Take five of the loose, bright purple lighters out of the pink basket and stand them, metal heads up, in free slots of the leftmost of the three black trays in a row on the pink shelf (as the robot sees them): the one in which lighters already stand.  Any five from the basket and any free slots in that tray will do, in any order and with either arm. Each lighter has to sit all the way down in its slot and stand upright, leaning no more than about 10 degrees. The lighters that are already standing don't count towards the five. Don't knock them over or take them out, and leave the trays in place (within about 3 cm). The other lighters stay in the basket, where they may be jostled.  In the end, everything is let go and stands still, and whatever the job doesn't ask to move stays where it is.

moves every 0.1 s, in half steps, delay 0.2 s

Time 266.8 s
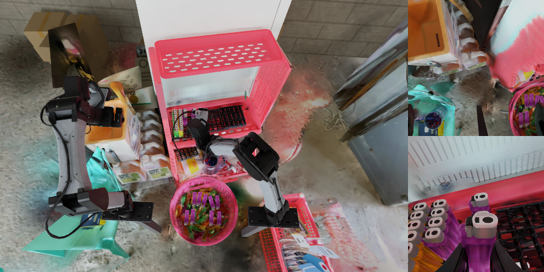C561 R491727400480540589597523511021 L414673363504588547600498494098

R497512505
R500512508
R500512508
R500512508
R500512508
R500512508
R500510508
R500506508
R501500506
R499496506
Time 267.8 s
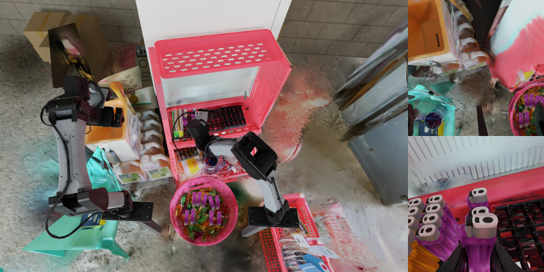C561 R491729400481541589597522510021 L414673363504588547600498494098

R499496506
R499496506
R499496506
R499498504
hold
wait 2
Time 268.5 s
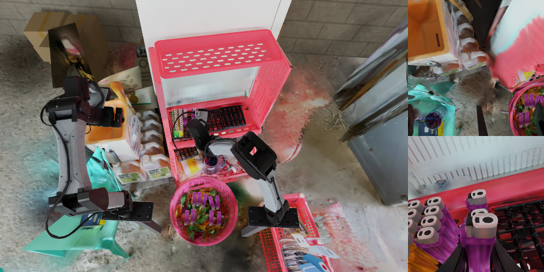C561 R491728401482541590597522510021 L414673363504588547600498494098

hold
R505524507500498500500
R514550511496498497500
R513558505495498495500
R514552501493496494500
R513536497495496497500
R516538493493496494500
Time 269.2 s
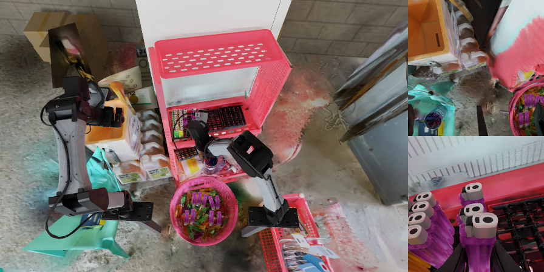C561 R491732402482539590597523509021 L414673363504588547600498494098

R522538490493496494500
R525540489495496493500
R529540488495496493500
R529540488493496493500
R519534488491496492500
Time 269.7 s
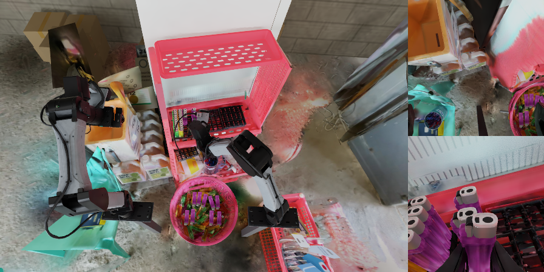C561 R492733403482537591596525509021 L414673363504588547600498494098

R511528486492498490500
R503514484493498493500
R497502485495498495500
R501502486495500495500
R504504489497500495500
R504504489
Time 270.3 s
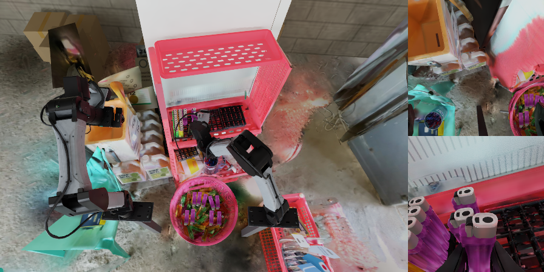C561 R493733403482536592596525510021 L414673363504588547600498494098

R505504487
R504504489
R504504489
R504504489
R504504489
R504504489
R504504489
R504504489
R504504491
R505500495
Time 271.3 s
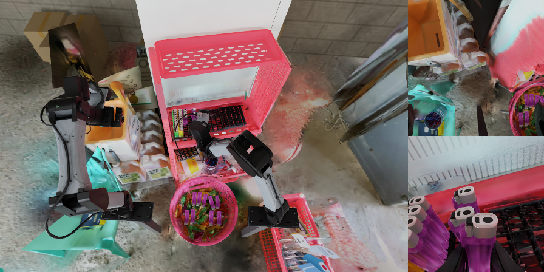C561 R493733403482536592597524509021 L414673363504588547600498494098

R505496497
R505496497
R505496497
R505498497
R505496497
R503496496
R502496498
R502496498
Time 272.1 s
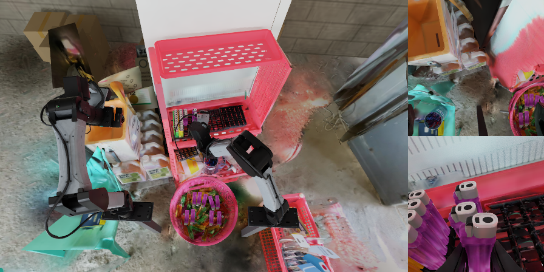C561 R493734402482537591597523509021 L414673363504588547600498494098

R502496498
R518506502499502496500
R531518506496504491500
R527530508498502489500
R521538508500500490500
R515542507498498489500
R509546506496496489500
R493536503502498488500
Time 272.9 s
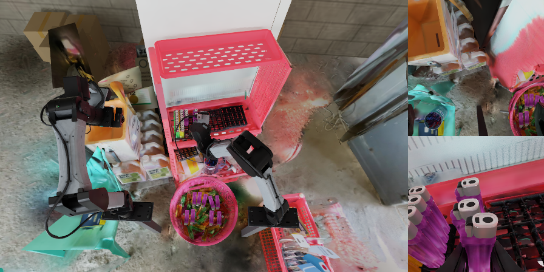C561 R493735401482538591597520510021 L414673363504588547600498494098

R480528500507500487500
R485534495508500481500
R492540490509500477500
R493514496507500485500
R493488503506502493500
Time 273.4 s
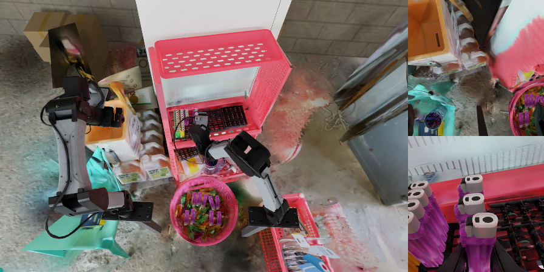C561 R493735401485534593598514510021 L414673363504588547600498494098

R493494505
R495498505
R495498505
R493498505
R493498505
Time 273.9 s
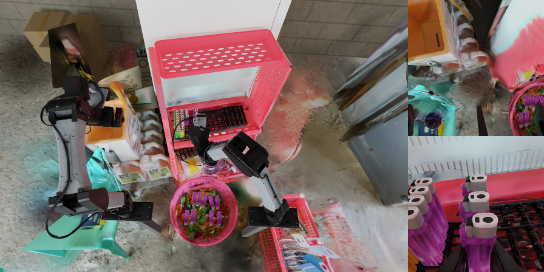C561 R493735401487532594599510510021 L414673363504588547600498494098

R493498505
R493498505
R493498507
R493498505
R493498505
R493498507
R493498507
R493498507
R493498507
R493498507
R495500505
R495502503
R495502503
R496502501
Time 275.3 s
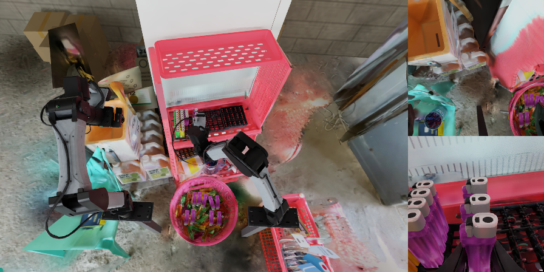C561 R492735401488531594599509510021 L414673363504588547600498494098

R496502501
R496502501
R496502501
R496502501
R498502502
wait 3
R500502500500500500520
R502500500500500500520
R502500500500500500511
hold
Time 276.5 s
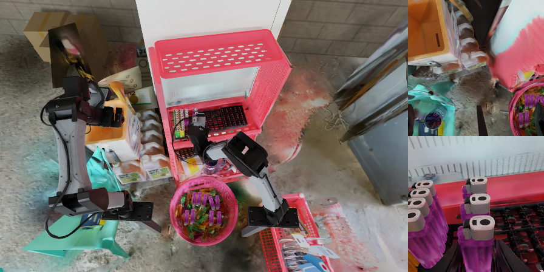C561 R492735401488531594599509509034 L414673363504588547600498494098

R504476478
R505454456501496504500
R514446413503498505500
R524438380504500509500
R532456355502500500500
R540478345498498489500
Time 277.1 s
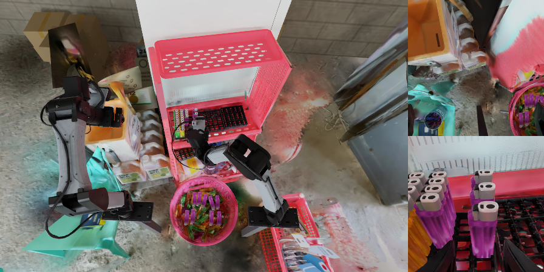C561 R491732393485532594599508513040 L414673363504588547600498494098

R544506354495486464500
R545524368495474444500
R544542395496464430507
R541554408497458424507
R540578424496452418500
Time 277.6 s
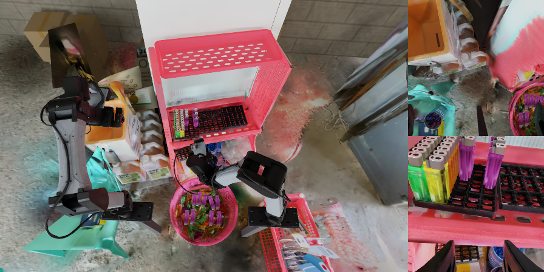C561 R494732365480538590597494525040 L414673363504588547600498494098

R536600432495444415500
R533604439493440415500
R535610440493436413500
R532600441493432415500
R532594443494428417500
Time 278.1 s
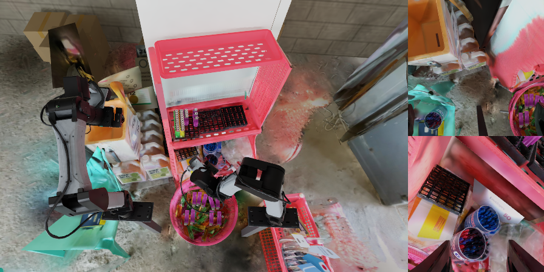C561 R499749349476554581566448555046 L414673363504588547600498494098

R530592443494426421500
R530592443493424423500
R518586444494420427500
R507578448496418432500
R511582447495416434500
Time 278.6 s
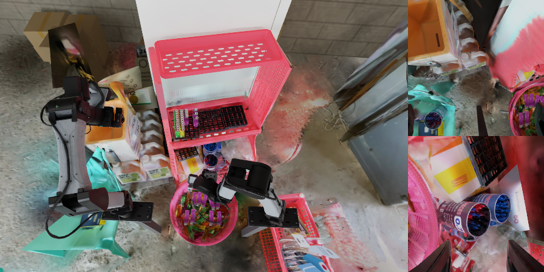C561 R502766340474569567507432573046 L414673363504588547600498494098

R513584446493416433500
R518586442493414435500
R518586442492412437500
R520588441492410441500
R522592441490410441500
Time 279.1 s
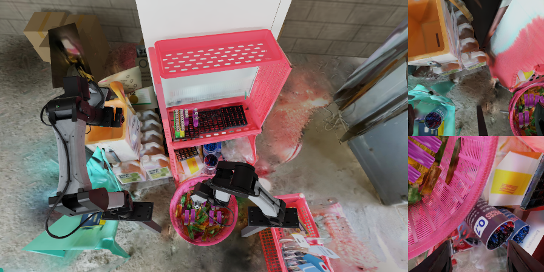C561 R505783331477582552444445562046 L414673363504588547600498494098

R522598441489408443500
R522604443487408446500
R527614459486412450500
R532622472483418452500
R526606483487436463500
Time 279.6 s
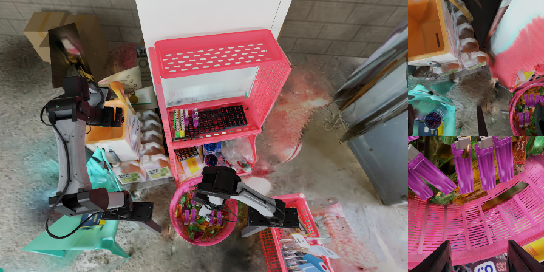C561 R507801323484591538408472527046 L414673363504588547600498494098

R519588488489452475500
R514560491495470487500
R516544491496482491500
R522520492498492491500
R520502492497496493500
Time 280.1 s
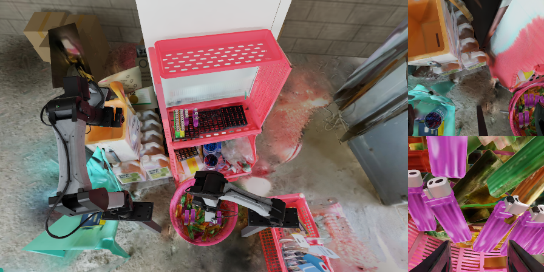C561 R508824320491595528401493490046 L414673363504588547600498494098

R518496493497498495500
R518496493497498495500
R520496494497500495500
R519496496497500495500
R519496496497500495500
R520496494495500495500
R518496493495500495500
R518496493
R515496495
R515496495
R515496495
R515496495
R516496493
R516496493
R514496493
R516496493
R515496495
R515496495
R504484501496500501500
R492474509497500505500
R520492500494500499500
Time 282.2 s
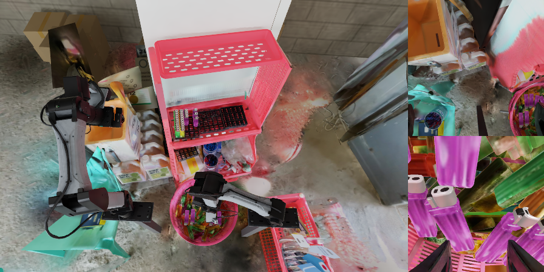C561 R509826319491596528401495487046 L414673363504588547600498494098

R545508491491500492500
R535510491493500493500
R522510492495500495500
R515504495496500497500
R509498496500500498500
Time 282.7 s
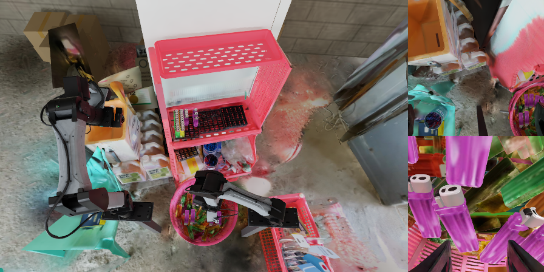C561 R510826320492596527401495487046 L414673363504588547600498494098

R509496496
R509496498
R509498498
R509498498
R509498498
R509498498
R509498498
R509498498
R509498498
R509498498
R504498499
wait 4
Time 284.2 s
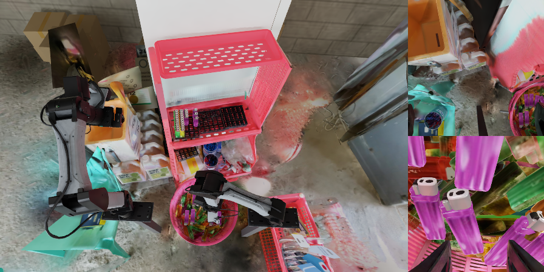C561 R511826319493596526401496487046 L414673363504588547600498494098

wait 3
R498498502
hold
R520510494499500496500
R540524486496500489500
R550530484495500487500
R557536481495500485500
R543530488496500489500
R525524499497502493500
R509518496498498498500
R502518490500496498500
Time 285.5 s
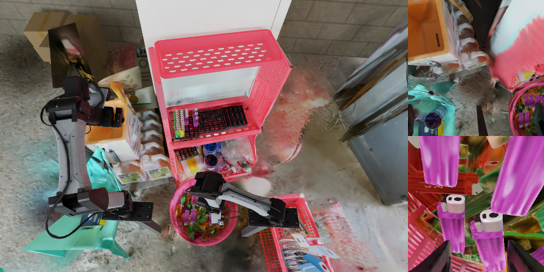C561 R517830317498597525401501487046 L414673363504588547600498494098

R497514495
R496510501500500500500
R498508502500500500495
R502508500500500500495
R502508500500500500490
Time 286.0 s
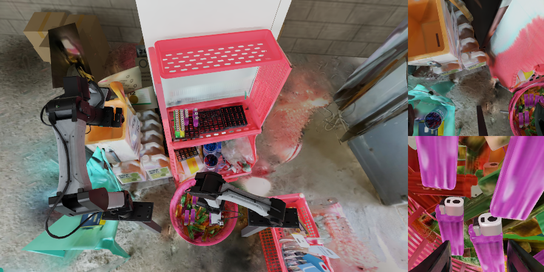C561 R517830317497597525401501487045 L414673363504588547600498494098

R502508498500500500490
R502508498500500498490
R504508499498500498490
R504508499498500498490
R502508498498500498490
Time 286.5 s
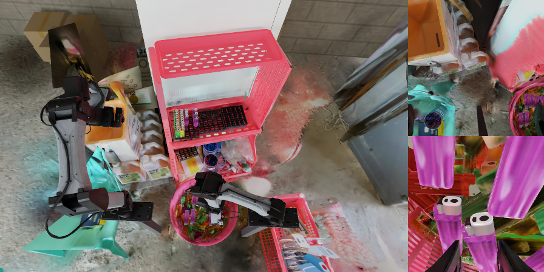C561 R516830317497597525401500487029 L414673363504588547600498494098

R502508498500500498490
R500508500500500500490
R502508500500500500495
R504508499498500498495
R505508497498500498495
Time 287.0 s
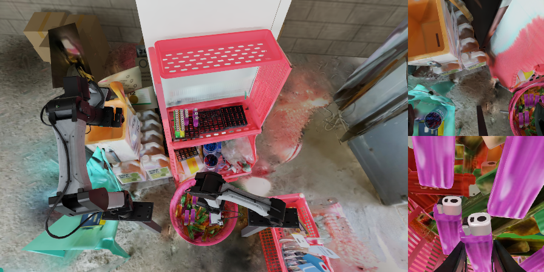C561 R516830317497597525401500487022 L414673363504588547600498494098

R502508498500500498505
R502508498
R504508499
R504508499
R504508499
R504508499
R504508499
R504508499
R502508498
R502508498
R502508498
R502508498
R487470505501500504500
R469430512502500509500
R465384509504516519500
R458350508506532530500
R469346522506560538500
R481354535508580542500
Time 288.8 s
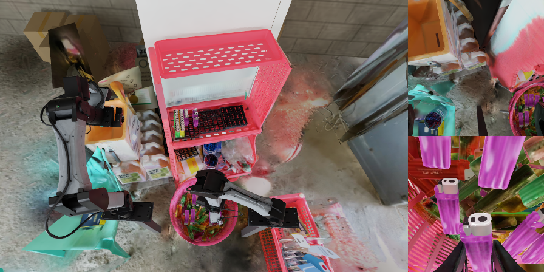C561 R515823318495597525401498488022 L414673363504588547600498494098

R484368546509590547500
R487376553508594551500
R484384556507594555500
R486386556507594555500
R487392553505592556500
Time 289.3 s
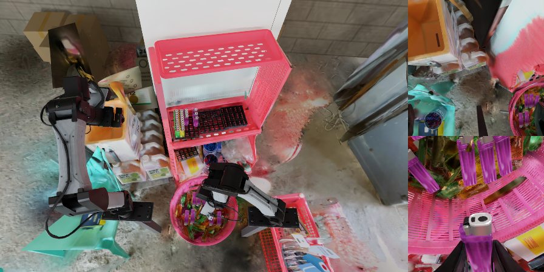C561 R509793324481592536411469534022 L414673363504588547600498494098

R489392553504592560500
R491394553502592562500
R493396552501590564500
R489392553502588568500
R487390554502588572500
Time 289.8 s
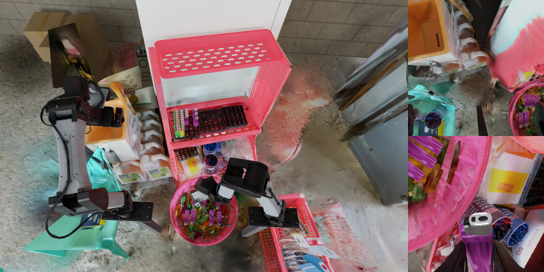C561 R504774332474583549457444571022 L414673363504588547600498494098

R489392553501586574500
R489390553501586576500
R487384554500584578500
R482378560504582582500
R479370563505580587500
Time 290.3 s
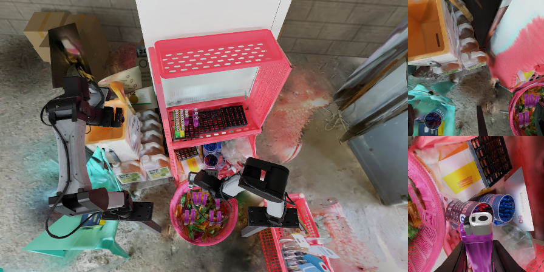C561 R502758339472574561513440579022 L414673363504588547600498494098

R484372560504578589500
R487368565504576591500
R486366569506574591500
R485384583504572589500
R485402593505570587500
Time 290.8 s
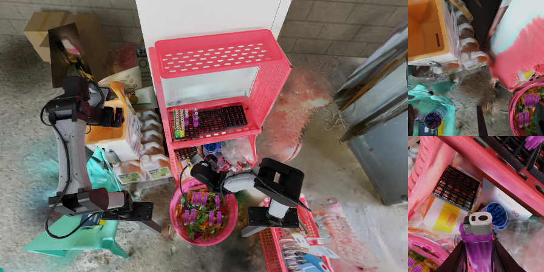C561 R498737349472559575575465556022 L414673363504588547600498494098

R488418616505566587500
R487432634504562589500
R492456649504544562500
R493472654504528540500
R493494625504512519500
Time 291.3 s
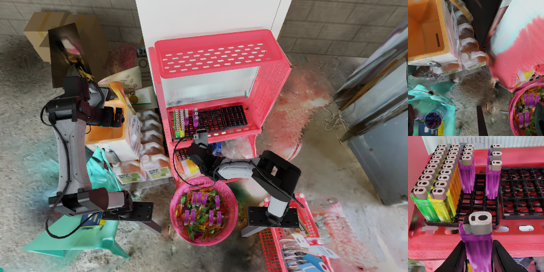C561 R493722371478544587598512518022 L414673363504588547600498494098

R491510594502502511500
R490516557501496504500
R492514539504494503500
R497508516502496498500
R502506500501498494500
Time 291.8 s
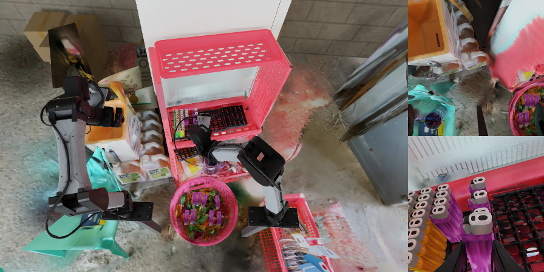C561 R494726392482542589597524508022 L414673363504588547600498494098

hold
R502498498
R504496501
R504498501
R506498501
R504496501
R504496501
R504498501
R504498501
R504496501
R506496501
R506496501
R504496501
R513516505502500492500
R522536511502500490500
R521544508500500490500
R524546503498500489500
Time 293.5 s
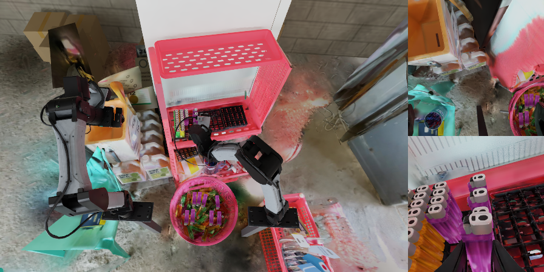C561 R493728393482542589597524509022 L414673363504588547600498494098

R518530500500498492500
R517530495497496493500
R522532494498496491500
R526532495498498491500
R529534496498498489500
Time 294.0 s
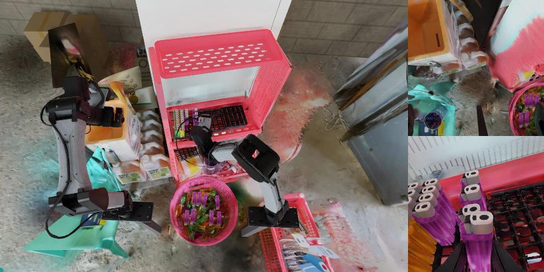C561 R494731394481539590596525509022 L414673363504588547600498494098

R529532496498500489500
R523524497496500489500
R515518495495502487500
R511510496496504489500
R507500497499504494500
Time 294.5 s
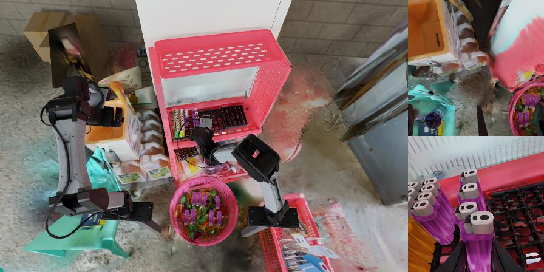C561 R495731394480538590596526511021 L414673363504588547600498494098

R507500497499504496500
R511500498499504496500
R513500498499506496500
R513500498499504496500
R513500498499504496500
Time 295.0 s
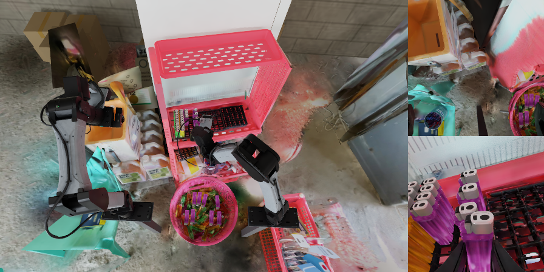C561 R495731394480538590596525510021 L414673363504588547600498494098

R513500498499504494500
R511500498499504494500
R511500498501504496500
R513500498501504496500
R513504498499504494500
R513504498499504494500
R513502498499504494500
R513502498499504494500
R515514505500502490500
R518526512499500485500
R516530511501498484500
R512534511501498484500
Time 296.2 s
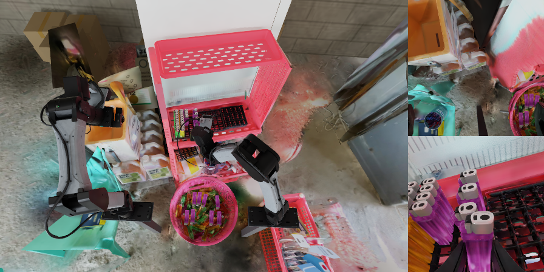C561 R495731394481538590596525510021 L414673363504588547600498494098

R509538508499496484500
R505540503497494483500
R493522496503496484500
R482518490508500481500
R480518488511500478500
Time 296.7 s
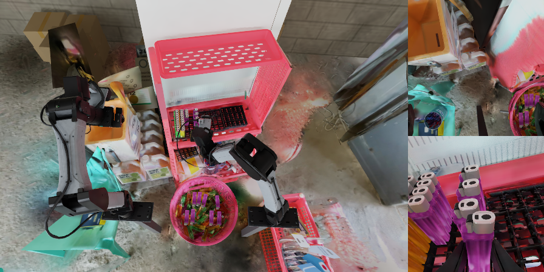C561 R495733395480537591597521512021 L414673363504588547600498494098

R480516486513500478500
R492500490507500485500
R499484494504502493500
R499492494501500494500
R499500494499500494500
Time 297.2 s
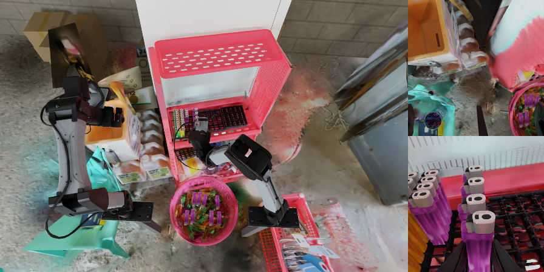C561 R494734395486532594599513511021 L414673363504588547600498494098

R499500494499498494500
R499500494499498494500
R499500494499498494500
R499500494499498494500
R499500494499498494500
R499500494499498494500
R499500494
R499498496
R499498496
R499498496
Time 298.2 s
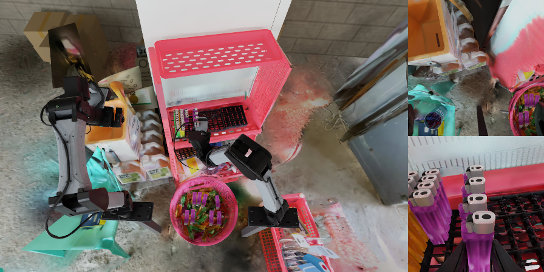C561 R494734395486532594599511511021 L414673363504588547600498494098

R499498496
R501498496
R500498498
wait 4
R500498500500500500520
R502500502500500500520
R501494504504500503511
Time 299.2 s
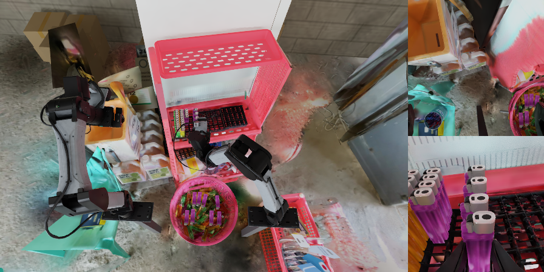C561 R493734394486532594599510511021 L414673363504588547600498494098

R501492504
R502468482505498505500
R501442457505496505500
R507432416507496507500
R514424391510500512500
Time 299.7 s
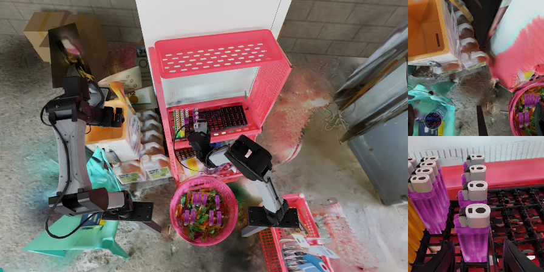C561 R494736392486535592599506513040 L414673363504588547600498494098

R524458372505492487500
R531488368497484463500
R528520385497472444506
R518536404498462438506
R515574426496454428500
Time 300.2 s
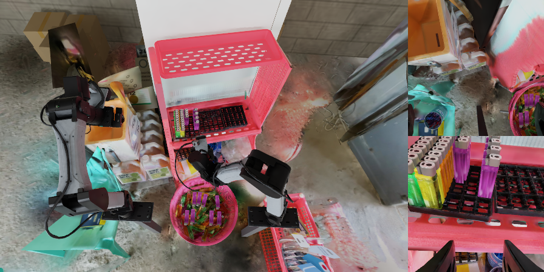C561 R495731367480540589597495524040 L414673363504588547600498494098

R517604436492450419500
R509608447490444420500
R506614450490438420500
R492596458491434427500
R479586461492430431500
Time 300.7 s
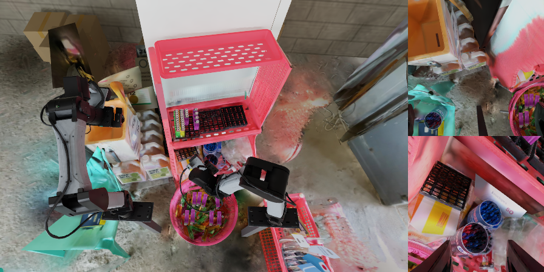C561 R499748349478558578568452555045 L414673363504588547600498494098

R477584461491428435500
R473584462490426437500
R475584460490424439500
R476586458490422441500
R478590457489420443500
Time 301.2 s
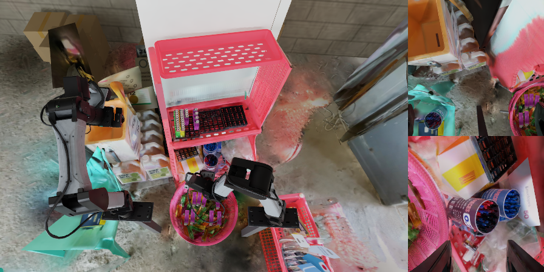C561 R500767339480576562510438578045 L414673363504588547600498494098

R478592457487418444500
R481596455485416446500
R481598453484414448500
R481606453482414449500
R485614454479414451500
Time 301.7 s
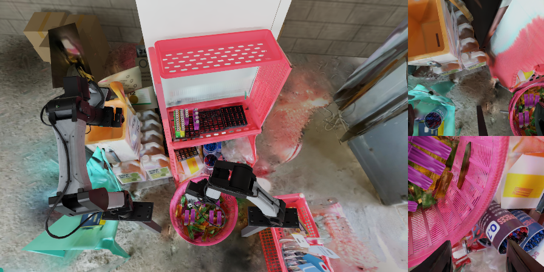C561 R500786330488588545448456573045 L414673363504588547600498494098

R485628462479414455500
R486636469476416456500
R494622489480438469500
R497602505485458483500
R492572511493478494500
